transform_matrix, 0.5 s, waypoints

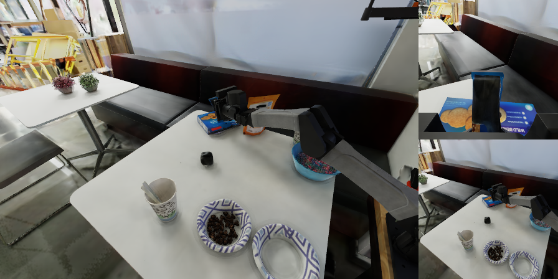R 698 -277 76, 83 -51 -20, -51 -86 9, 39. Camera 302 403 509, 45 -66 -60, -84 -55 -3
matrix: 0.220 -0.506 0.834 0.698 -0.032 -0.858 -0.513 -0.277 0.975 0.086 -0.205 0.076; gripper: 0.039

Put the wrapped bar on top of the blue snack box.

matrix: 0.247 -0.505 0.827 0.697 -0.022 -0.856 -0.516 -0.278 0.969 0.109 -0.222 0.063; gripper: 0.036
